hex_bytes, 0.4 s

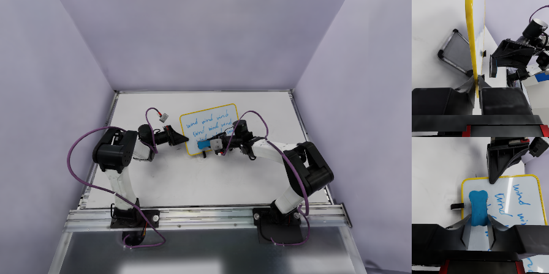R 23 761 431, -91 39 10, -17 -60 78, 33. L -96 770 465, 92 6 38, 28 -78 -57, 6. Camera 853, 0 85 52, 100 -1 0

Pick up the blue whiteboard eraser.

70D80489D7F48057E5C11800800800800800800FFF
